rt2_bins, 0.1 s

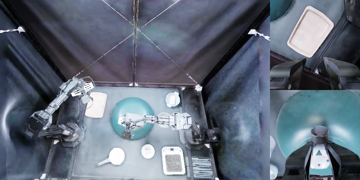R 46 13 141, 4 -8 -100, 18 98 -7, 18. L 244 350 207, 2 0 -100, -48 88 -1, 36. Camera -213 4 1236, 44 -1 -90, 2 -100 2

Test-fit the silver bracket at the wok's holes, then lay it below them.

0 110 125 127 128 125 136 255 128 128 128 128 128 128 109
